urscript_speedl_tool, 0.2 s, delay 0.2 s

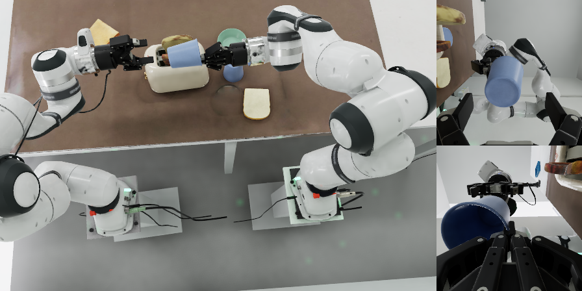R -82 889 538, -98 -5 -17, -4 100 -4, 3. L -219 843 542, 99 0 15, 0 -100 1, 88. Camera 1145, -1 96 27, 100 1 0

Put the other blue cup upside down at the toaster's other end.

speedl(in_tool([0.003, -0.004, 0.002, 0.01, 0.02, 0.01]), a=5) # right
rq_move(255) # right
speedl(in_tool([0.000, 0.000, 0.000, 0.00, 0.00, 0.00]), a=5) # left
rq_move(0) # left
